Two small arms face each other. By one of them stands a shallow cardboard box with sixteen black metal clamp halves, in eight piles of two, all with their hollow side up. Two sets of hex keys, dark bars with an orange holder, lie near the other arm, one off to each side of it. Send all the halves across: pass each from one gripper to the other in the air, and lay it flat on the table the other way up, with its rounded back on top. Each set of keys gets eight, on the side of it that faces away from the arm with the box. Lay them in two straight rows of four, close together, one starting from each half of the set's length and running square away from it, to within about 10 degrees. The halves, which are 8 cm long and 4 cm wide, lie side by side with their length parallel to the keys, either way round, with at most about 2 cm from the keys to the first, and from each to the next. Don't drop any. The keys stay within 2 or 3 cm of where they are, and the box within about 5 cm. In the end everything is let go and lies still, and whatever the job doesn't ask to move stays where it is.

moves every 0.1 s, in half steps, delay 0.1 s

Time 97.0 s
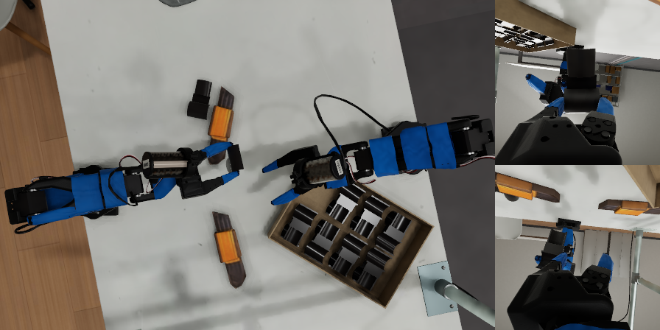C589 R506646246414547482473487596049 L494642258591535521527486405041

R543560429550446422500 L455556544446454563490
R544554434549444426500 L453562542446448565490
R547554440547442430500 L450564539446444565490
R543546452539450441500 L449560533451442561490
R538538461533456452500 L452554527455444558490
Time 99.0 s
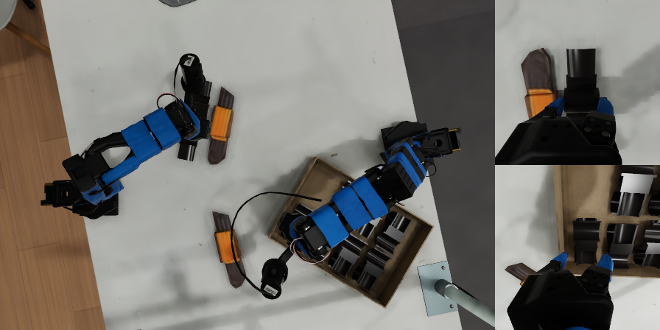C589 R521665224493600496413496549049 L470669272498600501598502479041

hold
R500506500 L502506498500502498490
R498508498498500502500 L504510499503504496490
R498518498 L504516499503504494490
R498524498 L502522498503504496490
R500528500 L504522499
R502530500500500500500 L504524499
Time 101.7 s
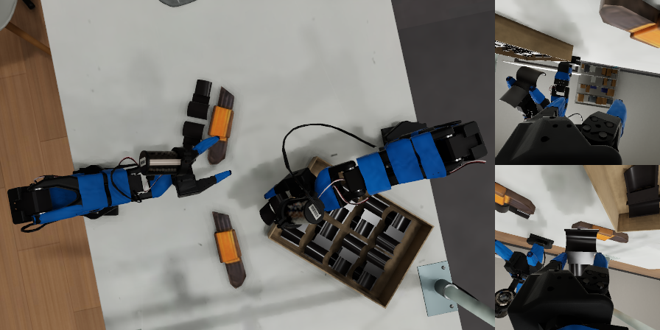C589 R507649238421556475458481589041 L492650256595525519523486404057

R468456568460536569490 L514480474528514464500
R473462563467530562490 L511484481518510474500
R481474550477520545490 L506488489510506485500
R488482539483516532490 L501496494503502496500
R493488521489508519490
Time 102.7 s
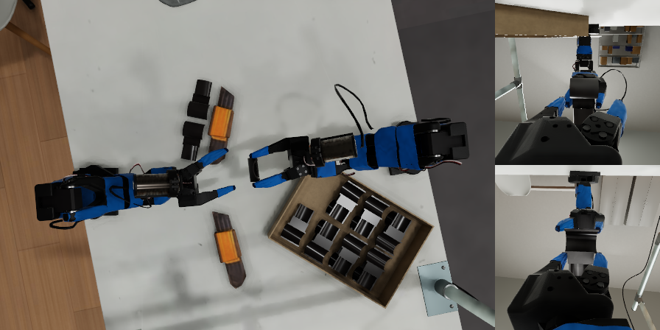C589 R500639253400496491492497600041 L495646251599500511511500401057

R499494504
R498496502
R498496500
hold
hold
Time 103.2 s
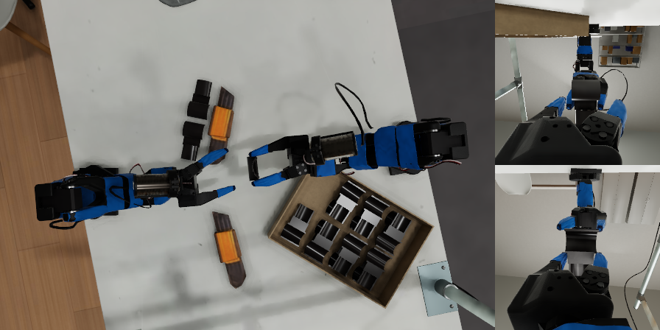C589 R499639254400495492492498600041 L495646251599500511511500401057

hold
L508500503
L516502504
L527502506498498500500
L535502507
L535502507
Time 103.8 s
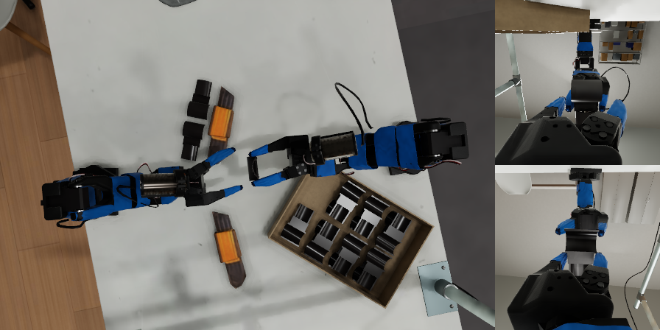C589 R499639254400495492492498600041 L499645251599497511511500401057

L531502507
L519502509498498502481
L508502515498496502481
L502504512500496502466
L501504506500498502476
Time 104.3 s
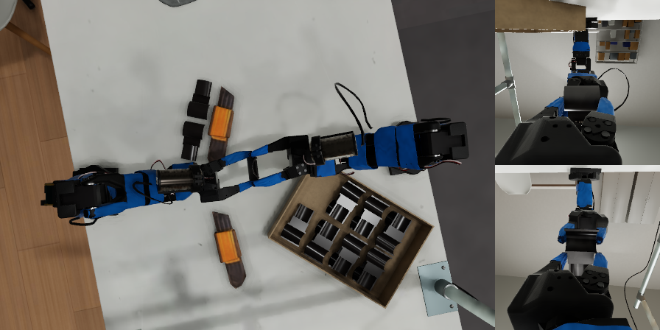C589 R499639254400495492492498600041 L504645253599497514513500401042

L501504504500498502477
L502506502498500502477
R502500502500500500514 L502502502
R499500504500502500510 L501502504
R503500505500502500508 L500498502500500498490
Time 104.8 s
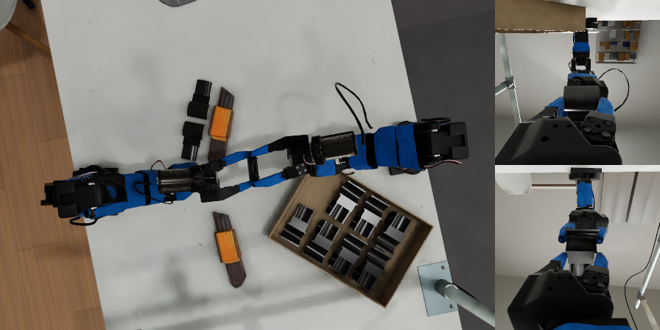C589 R499638254400494493493498600045 L504646253599499514514500401041

R508504501 L496488501501500494490
R517512496503498490500 L485492506498498498490
R528524490507496483500 L476496511495496503490
R528532476515490468500 L470504528489488519490
R523534465521484455500 L465512543481480532490
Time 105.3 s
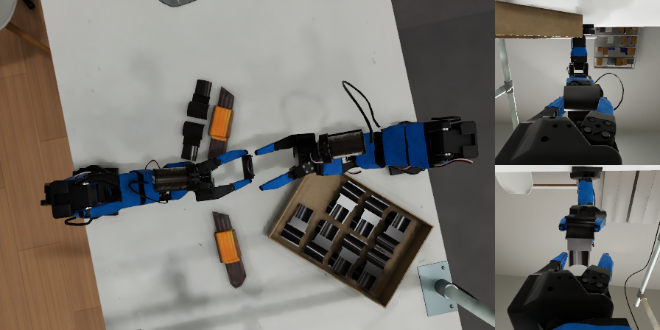C589 R502638254400499492492498600049 L501647255599505516516498401041

R526536449531474444500 L457522560471470544490
R527542443538468435500 L454526568466464552490
R534546436543460427500 L445532575459456559490
R540552433548454420500 L440524578453448558490
R544556436550448418500 L431526573449442557490
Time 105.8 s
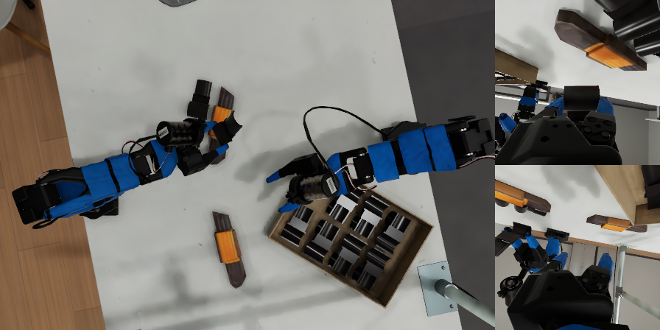C589 R508648243417552480467483593049 L488657269578554533546487412041

R545554442550446422500 L428530564447440557490
R544546450544450432500 L428532552448442553490
R541542457539452439500 L431528542451444547490
R533534468531462452500 L443520532458452538490
R528528476523470465500 L452516525465458531490
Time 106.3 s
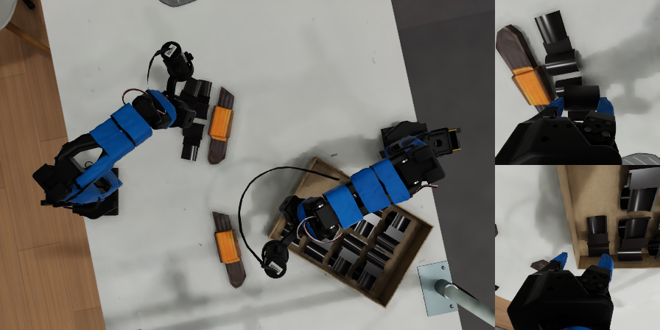C589 R518661229478597489422489561049 L467667283518596520590492456041

R518516487513482480500 L469508516479472519490
R511510494508490489500 L480504511488482510490
R508506499505494495500 L491500505495490503490
R508506499503494496500 L495498503
R508506499503494496500
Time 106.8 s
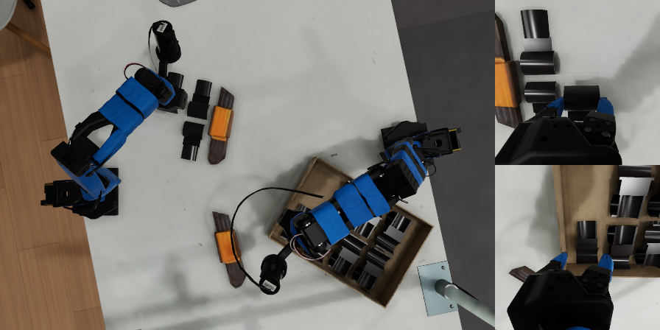C589 R521664226494600497414496552049 L459670286498600501598502478041

R508506499503494494500
R506502499
R504502501
hold
hold
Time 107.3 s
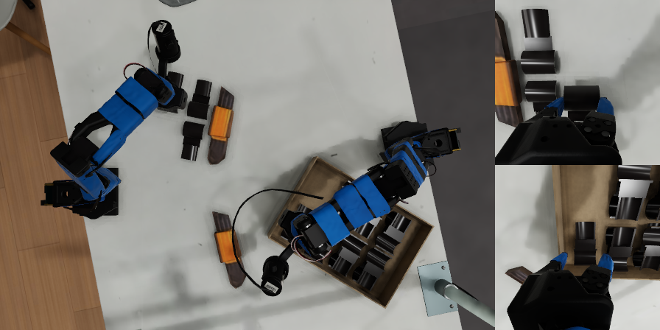C589 R522665225495600497413497550049 L459669286498600502598502479041

hold
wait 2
R500508500 L502504502
R498514498500498502500 L503508505502500498490
R500530500 L502518502
R502542502 L500526500
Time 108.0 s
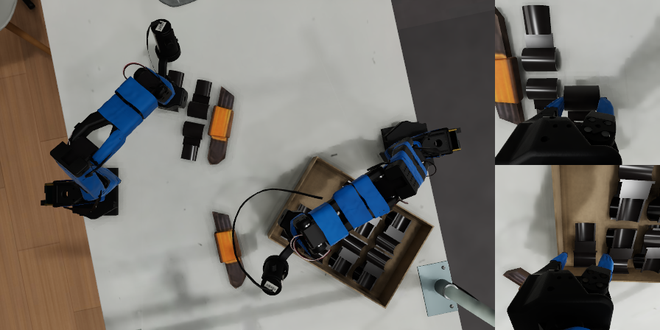C589 R522667225495600498413497549049 L460670287500600504598501479041

R502542500 L498530498
R500536500500500500500 L498530500
R502522498500502500495 L500522500
R504516499500504500495 L500516498
R504508499500504500491 L501510496500500500514
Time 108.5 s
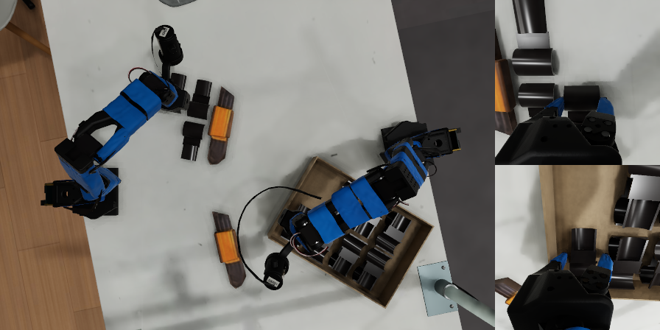C589 R523675225495600497412497547047 L460675287500600504598501479041

R504502499500504500494 L503506494500500500508
R500500500500504502475 L503502494498502502506
R498500500498504502478
R498498500500504502479 L505490497500504500500
R498498500500504500480 L503480494500506500500
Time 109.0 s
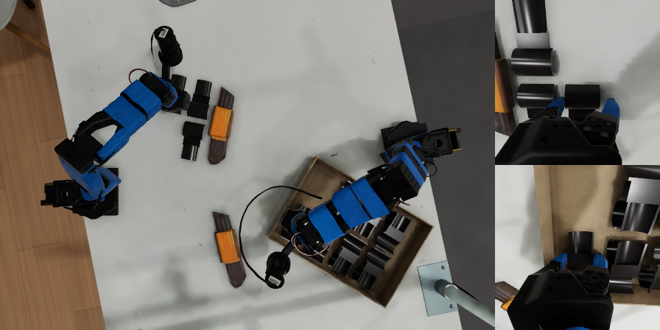C589 R524676225496600498412497547040 L460676287500600504598501481049

R498486500500504502480 L516462488512518490500
R498472500 L527452482521528483500
R496456501497504504490 L541452470530540474500
R488442502495506509490 L552452463539548465500
R475434508484516524490 L562446450549558455500
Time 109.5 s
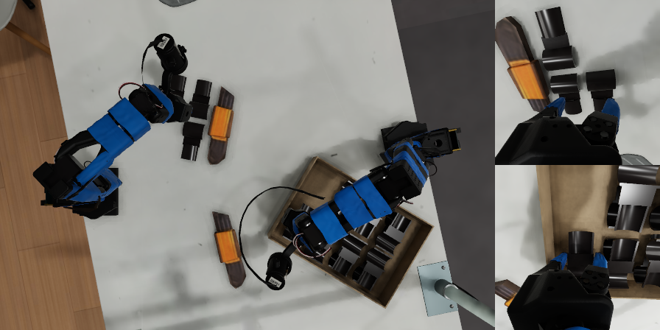C589 R525672225497600499412498548040 L468663283521595522591490459049

R464434513474526537490 L561446444552560449500
R453440529466540552490 L563442432553562443509
R450448539459546559490 L560440424553562441509
R447448555456552566490 L552444421549556441506
R444444563450554576490 L544446420543550440500
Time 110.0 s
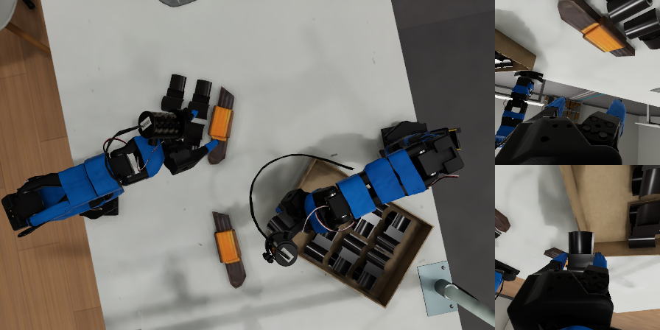C589 R515658230460590481430484570040 L484647270574557535551485416056

R449444569452552578490 L533456428536540449500
R453442570454548578490 L526462433529534454500
R462448567460540569490 L517476450521524467500
R468456564466532564490 L511486463513516478500
R479468547477522547490 L507496481507508491500
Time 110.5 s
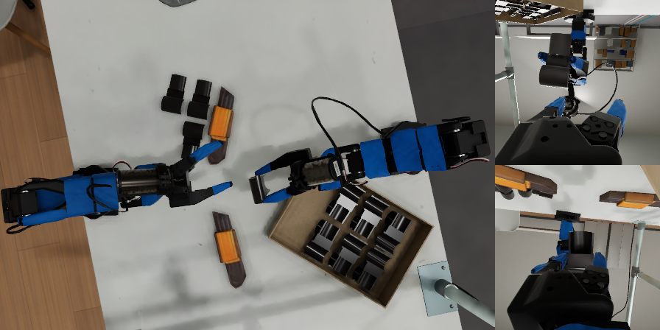C589 R502642247405526484481490598040 L494632252599501514514498401057

R487482536485516530490 L503506492
R493490519492508515490 L501508496
R497494510497504504490 L501506496
R499496504 L501506496
R499496504 L501506496
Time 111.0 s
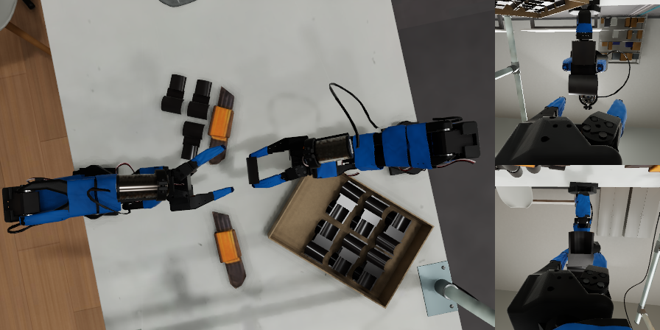C589 R499639253401507491491497600040 L494631251599498512512499401057

R497494504 L500506498
R497494504 L500504498
R499494504
R500494502
hold
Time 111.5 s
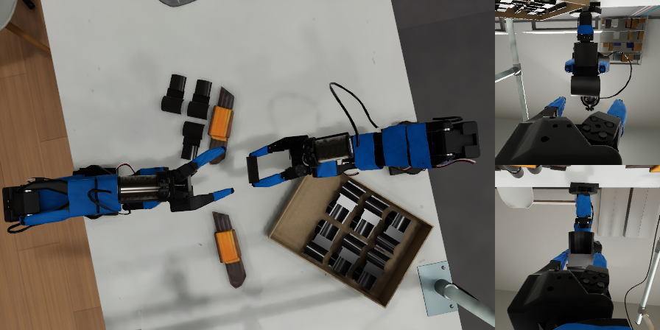C589 R499639254401507492491497600040 L494632250599499511511500401057

R498496500
hold
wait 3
L508498503
L516494504
L527492506502498500500
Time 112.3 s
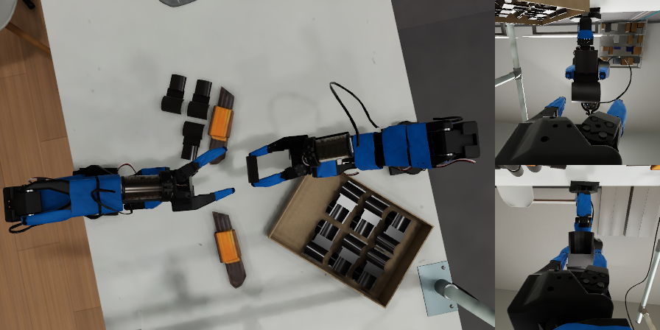C589 R499639254401506492492497600040 L495633250599502511511501401057

L535490507
L533494507
L532492505
L519492511501498496481
L506492515501494496481
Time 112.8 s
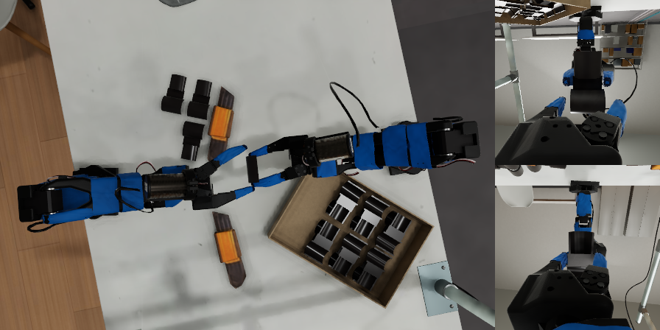C589 R499639254401506492492497600040 L503633251599503511511501401054

L502494514502496498466
L501496506500498498476
L502494502500498498477
L502496502500500498477
R502500502500500500514 L502494502
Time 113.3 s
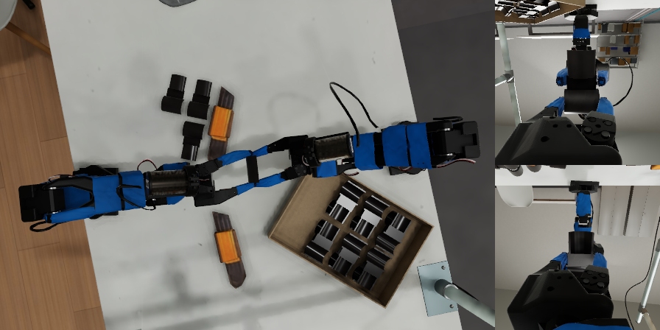C589 R499639254401506492492497600040 L503633253599502513513501401041

R500500502500500500511 L502494502
R504500503500500500508 L500492502
R508504503 L496488501
R521512497503498492500 L485492504498498498490
R534524487505494482500 L475500508495496503490
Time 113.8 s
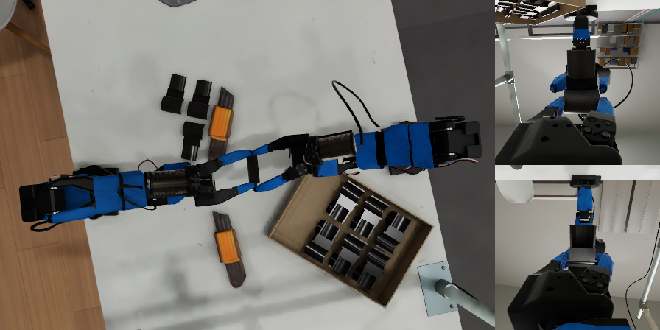C589 R500637254400504492492497600049 L503633253599503513513502401041

R547532471511486465500 L462518523485488520490
R554536460519478452500 L456530536477482533490
R566538449527468443500 L451540547469472544490
R577544443534460432500 L445548555462466553490
R587548446541452427500 L437554557455456558490
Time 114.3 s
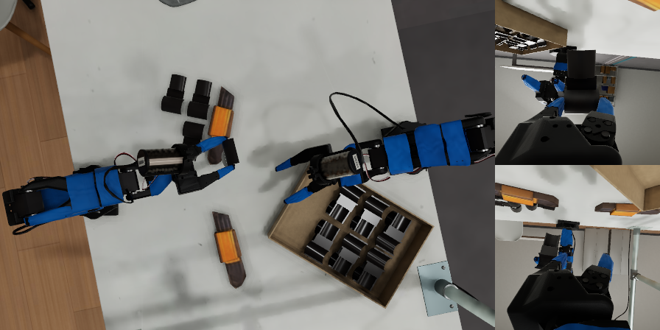C589 R513647246414547481474491596049 L492642261589537525531490405041

R594550453546448424500 L431552557451448557490
R594552465548446424500 L426558550447442559490
R591550475547446428500 L423562541445440561490
R579544485544450438500 L425558531447440557490
R570538492540456445500 L430554524452442552490
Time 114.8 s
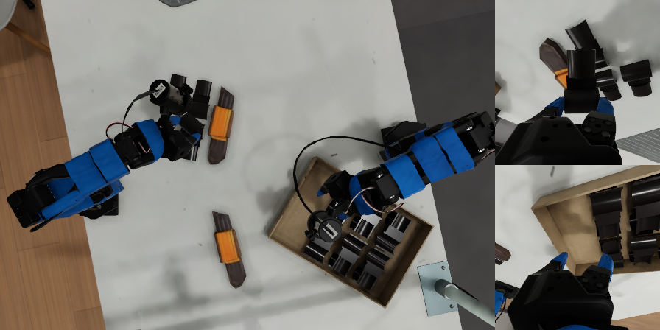C589 R534658237467593483433490574049 L473658272543586528575483436041

R549526497528468462500 L443544514460452541490
R532520501520476475500 L452536509467458534490
R516510502510488487500 L471522506479472521490
R510506501505492495500 L480514501486482514490
R506504499502494498500 L492504501495490505490
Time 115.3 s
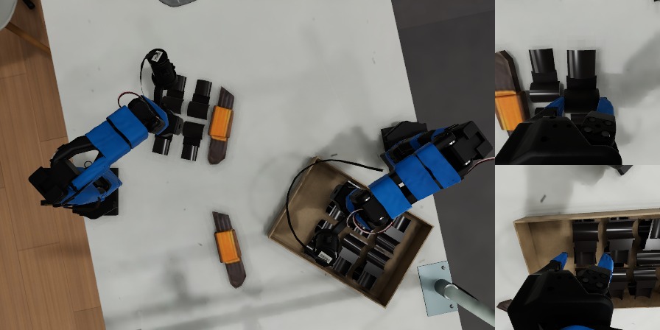C589 R545665236498600499417499556049 L458669275500600503597501476041

R506504501503494496500 L496500499498494502490
R506504501503494496500 L498498500
R504504501
R504502501
hold
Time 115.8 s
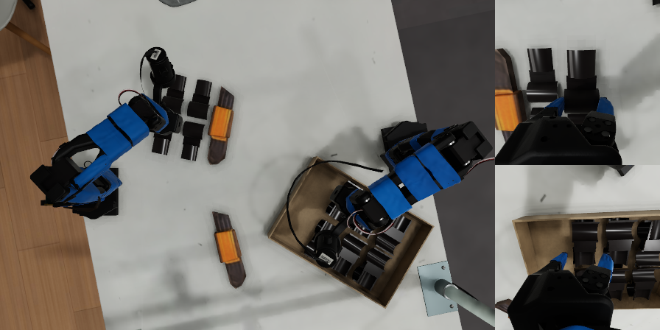C589 R545665236498600500416499554049 L457669275499600502598502478041

hold
hold
hold
R500508500 L502504498500502500490
R500514500 L504510499500504498490
R500522500 L504518499
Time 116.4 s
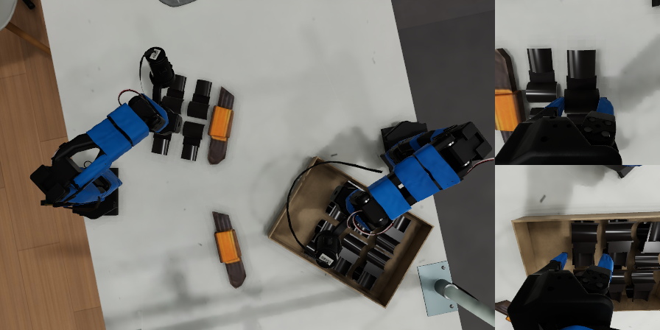C589 R546665236499600500415499553049 L457669275498600502598502479041

R502530502 L501524496
R502530502 L499528494
R502528502 L501528496
R506520501500502500495 L501520496
R508514497500504500495 L500514498
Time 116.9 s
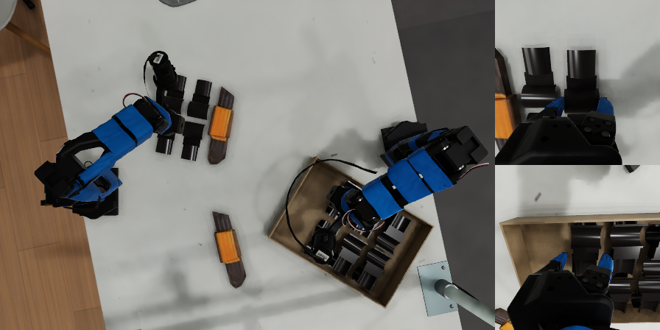C589 R545672236499600500415499553049 L457675275500600503598501479041

R505506495500504502492 L503508496500502500514
R505500497498502502494 L503504494500502500508
R502500498500504502475 L503502496500502500506
R500500498500504500477 L501502496
R500498500500504500479 L503490496500504500500
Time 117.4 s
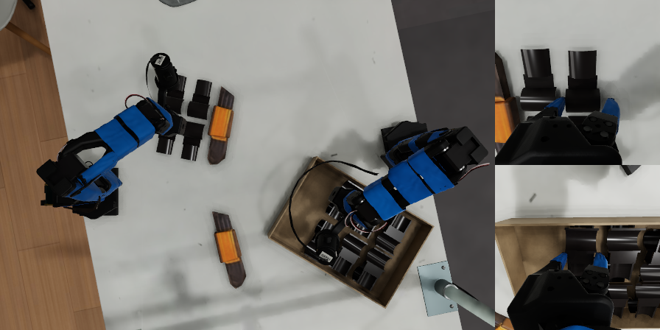C589 R547673235499600500414499552040 L458676275500600503598501479049

R500496500500504502479 L503478496502506498500
R498486498498504502479 L513466492510518489500
R498474498 L524460489519526481500
R490458497495508507490 L537462483529538468500
R481450495490512513490 L546470478536548461500
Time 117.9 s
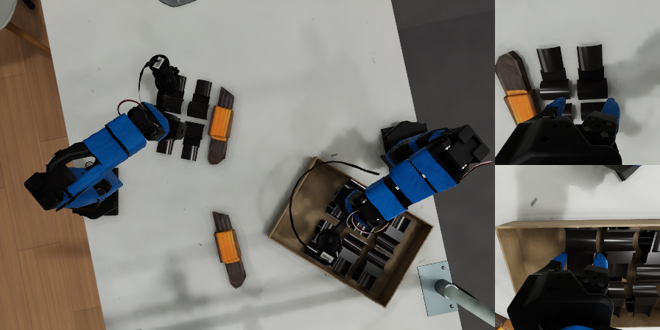C589 R548670236501600502414500552040 L462668274513598513594493466049

R460448494478522527490 L557468472546556450504
R445450492468530542490 L564466463551560443500
R426452497457540556490 L564466453551560441508
R414454506452546564490 L562464449553558439506
R404452522451552572490 L557466442550552437500
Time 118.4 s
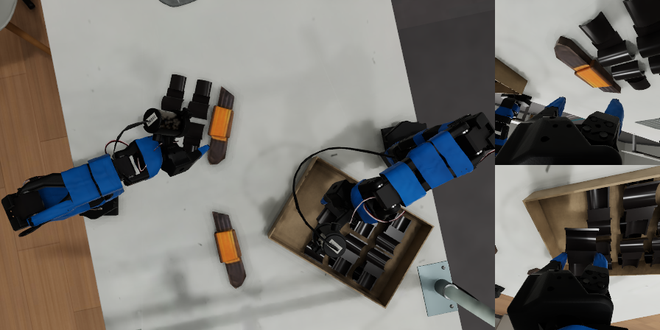C589 R534657234466592480429489570040 L480657267570564531554480418055

R396448531448552579490 L550470437545548440500
R400448546452550580490 L539476441538538449500
R407450555456546578490 L532482448531530454500
R421458559463540569490 L524482459522520463500
R433468559469534560490 L517482470514514472500
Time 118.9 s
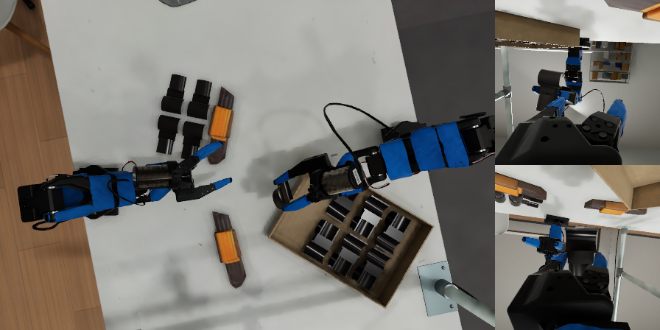C589 R511644242411538476469488594040 L493648254598512517517495402057

R450476549477524545490 L511488483511508483500
R466480539485518532490 L503496492505504495500
R480480523491510523490 L501500496
R492486511494504511490 L499500496
R497488506495502505490 L499500496
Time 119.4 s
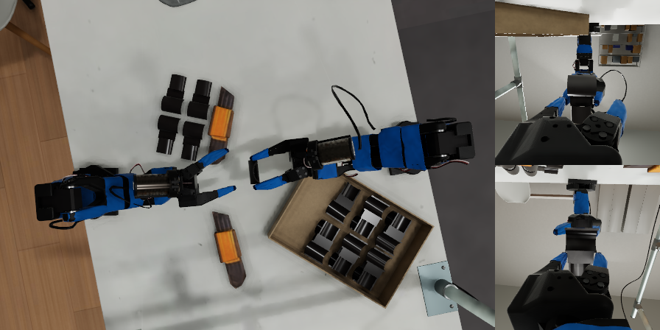C589 R500640252401503490490496599040 L495646251599500511511500401057

R497488506495502505490 L499500496
R497486506495502507490
R497488506495502505490
R497492504
R500494502
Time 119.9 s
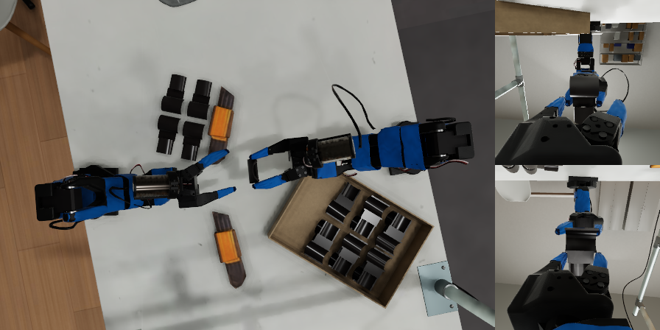C589 R500639253400501491491497600040 L495646250599499511511500401057

hold
hold
L508500501498500500500
L514502502496500497500
L526502502
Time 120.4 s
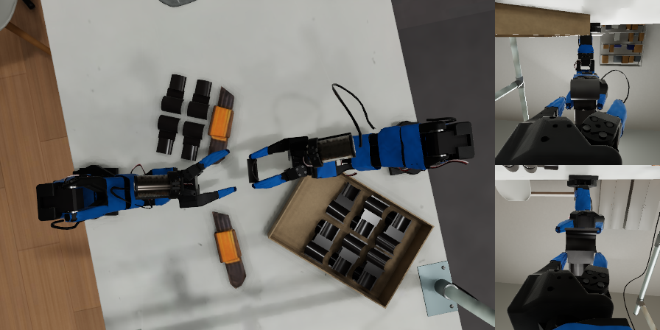C589 R500639253400500491491498600040 L495646250599500511511500401057

L536502503
L536500505
L532500505
L519500509498496502481
L508500515498494502481
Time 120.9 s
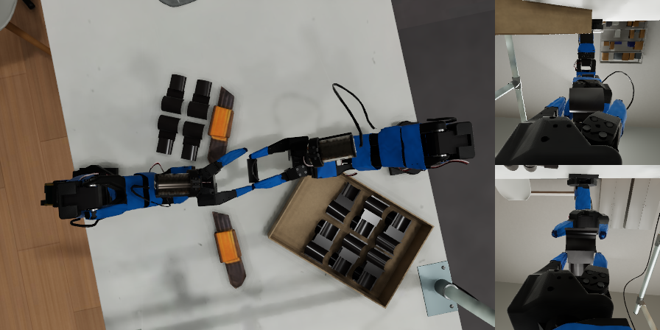C589 R500639253400500491491498600040 L503646251599497511511500401054

L502500512498496502467
L501500506498498502476
L501500504498498502477
L502500502498498500477
R500502500500500500514
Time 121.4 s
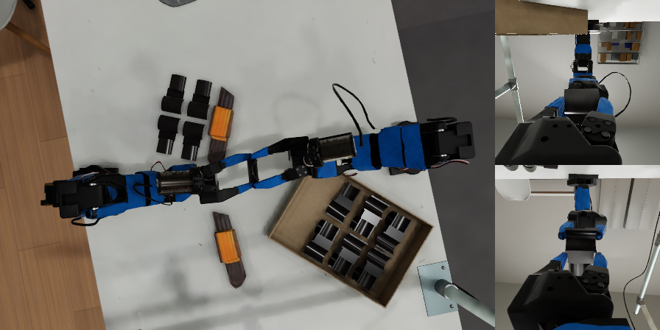C589 R500639253400500491491498600040 L504646252599498512512500401041

R500502502500500500510 L502498502
R502500502500500500508 L500496502498498498490
R506502503 L498486502499500494490
R521512495503498492500 L485490506498498498490
R532522491507494483500 L472496510497496504490
